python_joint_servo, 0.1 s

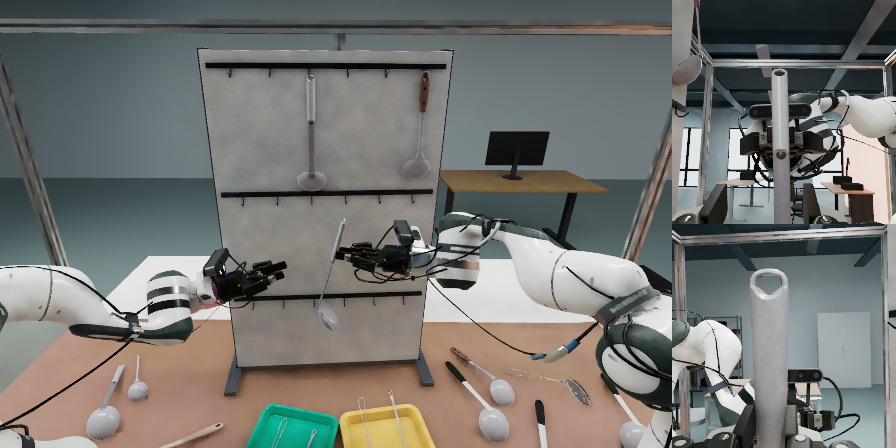R joints 61 -2 -29 -110 107 117 -113, 472 0 614, -2 99 12, 100 2 -4, 24. L joints -99 -31 74 -129 -97 117 133, 476 155 560, 2 -94 33, -100 -2 0, 51. Camera -394 -2 1057, 92 1 -38, 2 -100 0
right.servo_j([1.062, -0.029, -0.512, -1.925, 1.868, 2.040, -1.969])
right.gripper.move(0.024)
left.servo_j([-1.736, -0.542, 1.296, -2.257, -1.685, 2.034, 2.314])
left.gripper.move(0.051)

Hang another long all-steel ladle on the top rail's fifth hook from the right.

right.servo_j([1.064, 0.010, -0.505, -1.870, 1.937, 2.030, -2.004])
right.gripper.move(0.000)
